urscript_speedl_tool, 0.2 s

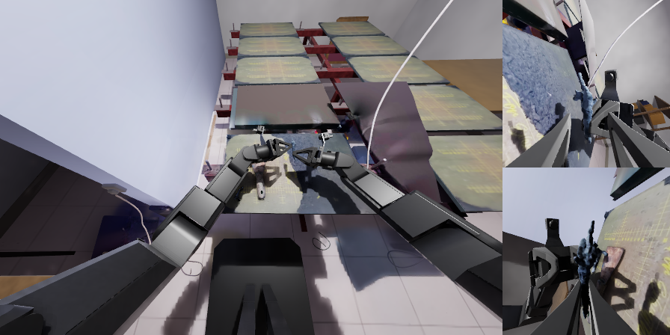R 172 459 338, -92 13 36, 26 91 33, 8. L 133 443 357, 93 15 34, 27 -90 -33, 40. Base. Camera 573, -1 86 52, 100 2 0

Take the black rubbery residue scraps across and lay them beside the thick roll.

speedl(in_tool([0.000, 0.000, 0.000, 0.00, 0.00, 0.00]), a=5) # right
rq_move(248) # right
speedl(in_tool([-0.014, -0.016, 0.033, -0.01, 0.04, -0.08]), a=5) # left
rq_move(151) # left
set_base([0.000, 0.000, 0.00])
